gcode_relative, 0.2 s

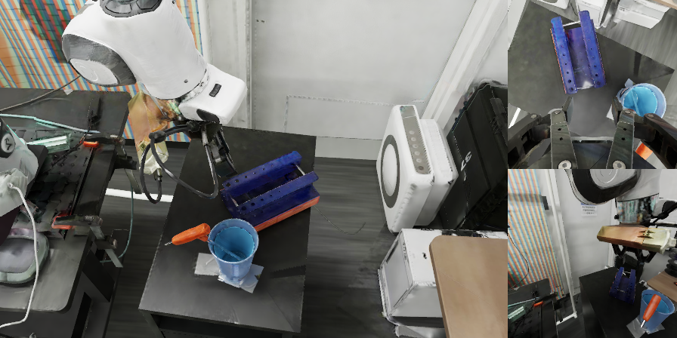R 513 -49 230, 25 9 -96, 37 -93 1, 52. Camera 602 -501 821, -5 59 -80, 100 9 0

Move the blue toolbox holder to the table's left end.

G91 G1 X19.1 Y33.7 Z-18.8 A-1.2 B3.2 C3.5 S51.0
